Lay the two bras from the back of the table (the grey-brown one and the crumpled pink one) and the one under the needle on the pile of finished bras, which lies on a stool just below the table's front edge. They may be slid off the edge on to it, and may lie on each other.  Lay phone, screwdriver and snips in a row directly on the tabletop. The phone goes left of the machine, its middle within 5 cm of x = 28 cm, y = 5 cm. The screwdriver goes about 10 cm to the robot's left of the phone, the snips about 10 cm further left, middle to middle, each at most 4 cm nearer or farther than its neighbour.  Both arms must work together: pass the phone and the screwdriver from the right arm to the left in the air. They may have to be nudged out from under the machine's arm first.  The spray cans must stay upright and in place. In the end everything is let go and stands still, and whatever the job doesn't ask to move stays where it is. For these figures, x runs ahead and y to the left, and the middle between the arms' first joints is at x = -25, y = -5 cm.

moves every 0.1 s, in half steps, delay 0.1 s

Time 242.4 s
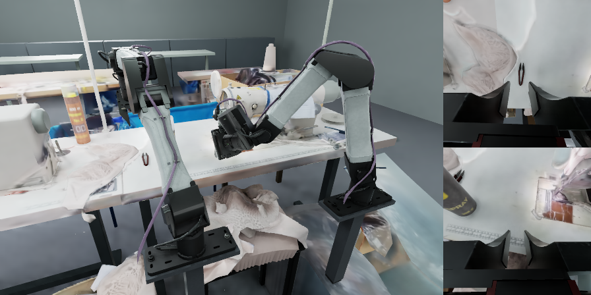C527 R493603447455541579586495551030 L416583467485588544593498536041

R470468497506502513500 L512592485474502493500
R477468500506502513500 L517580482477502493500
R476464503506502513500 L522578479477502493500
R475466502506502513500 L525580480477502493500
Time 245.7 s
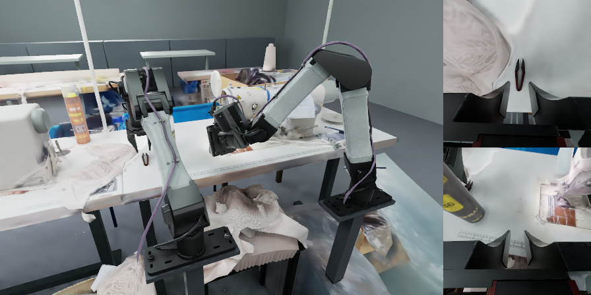C527 R489599447454537581587499550030 L420608462492597524594499535041

L499532510493504497500
L501526506494504499500
L502518503
L502514503
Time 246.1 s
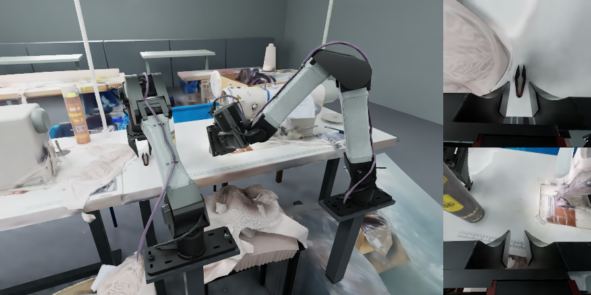C527 R489599447454537581587499550030 L420613463494597522594498535041

L503514501
L503520501
L503526501
L503524501
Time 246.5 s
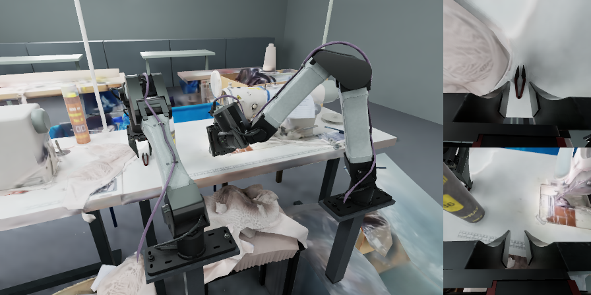C527 R489599447454537581587499550030 L420614463493597522594499535041

L503518501
L503516501
L503516498
L503514498
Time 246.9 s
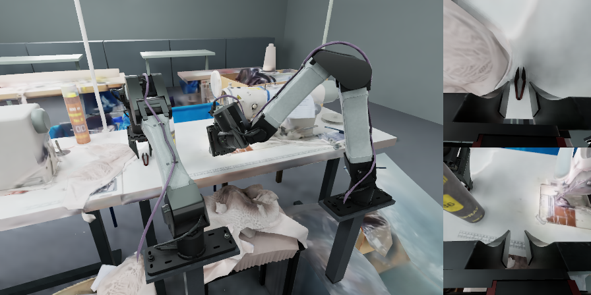C527 R489599447454537581587499550030 L420615463493597522594499535041

L503514498
L503512498
L502512499
L502506499
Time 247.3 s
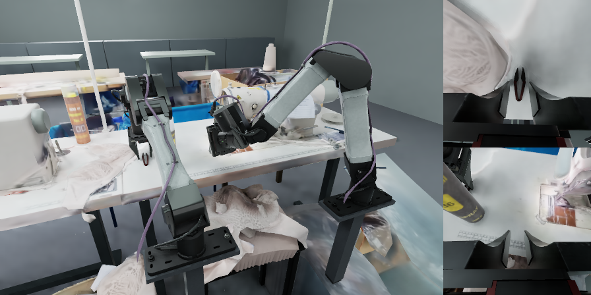C527 R489599446454537581587499550030 L420616463493597521594499534041

L502506499
L500506500
L500508500499500498460
L500510500499500498460
L501510497499500498478
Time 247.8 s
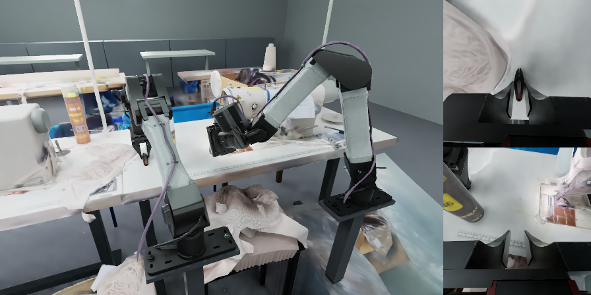C527 R489599446454537581587498550030 L420616463493597521594499533020

L501510497498500497483
L501510497496500498483
L501510497497500499483
L501510497
